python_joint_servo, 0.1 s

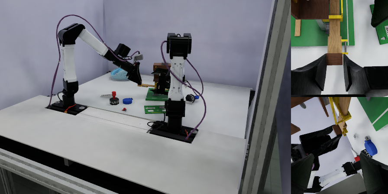R joints 19 81 21 36 -34 92, 276 -78 123, 54 77 -34, -41 -11 -91, 90. L joints -30 91 51 5 34 23, 314 25 105, 29 -82 -49, -94 -33 -1, 30. Camera -878 -591 513, 84 41 -36, 44 -90 0
right.servo_j([0.328, 1.409, 0.374, 0.626, -0.585, 1.613])
right.gripper.move(0.090)
left.servo_j([-0.532, 1.597, 0.886, 0.079, 0.599, 0.403])
left.gripper.move(0.030)

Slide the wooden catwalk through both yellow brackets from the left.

left.servo_j([-0.553, 1.640, 0.939, 0.053, 0.578, 0.393])
left.gripper.move(0.019)
